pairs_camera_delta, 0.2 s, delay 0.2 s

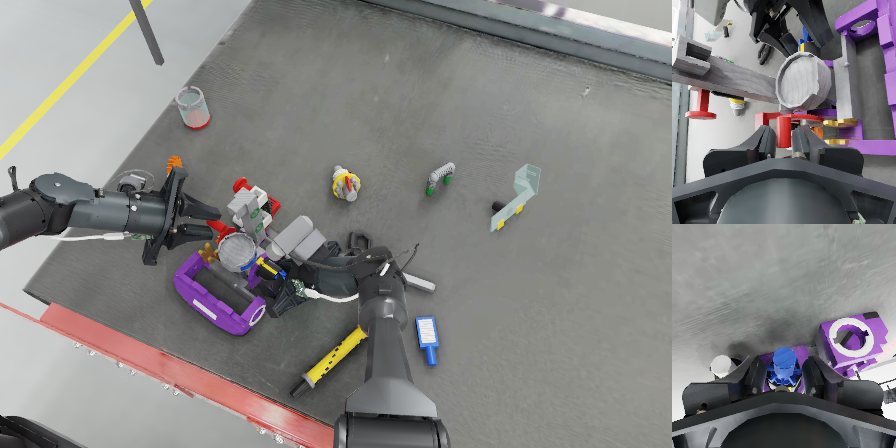R -95 88 784, -69 8 72, -56 56 -61, 32. L -206 -1 768, 76 11 64, -42 84 34, 14. Camera 760, 0 -49 -87

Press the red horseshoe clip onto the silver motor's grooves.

R: position x=-1 y=+0 z=+0 rotation rx=+0.0 ry=+0.1 rz=+0.0 grip=-32 | L: position x=-3 y=+1 z=+5 rotation rx=-0.2 ry=-0.5 rz=+0.1 grip=-14
